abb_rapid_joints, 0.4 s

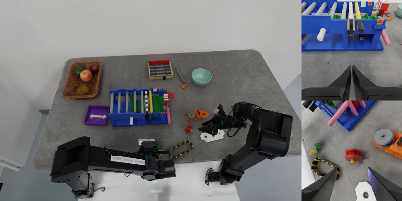R joints -25 88 41 -52 -55 -65, 229 -256 68, 18 77 -62, 65 -56 -51, 54. L joints -88 98 55 -41 -61 -83, 165 19 107, 87 -2 -49, -2 -100 -1, 0. Camera -134 23 865, 57 -4 -82, -8 -100 -1
T_ROB_R: MoveAbsJ [-24.6,87.9,41.2,-52.5,-54.8,-64.5], vmax, fine, tool0;
T_ROB_R: g_MoveTo 53.8;
T_ROB_L: MoveAbsJ [-88.2,98.4,55.1,-41.0,-60.8,-83.4], vmax, fine, tool0;
T_ROB_L: g_MoveTo 0.0;

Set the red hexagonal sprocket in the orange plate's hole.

T_ROB_R: MoveAbsJ [-19.6,84.7,33.3,-36.7,-56.0,-51.0], vmax, fine, tool0;
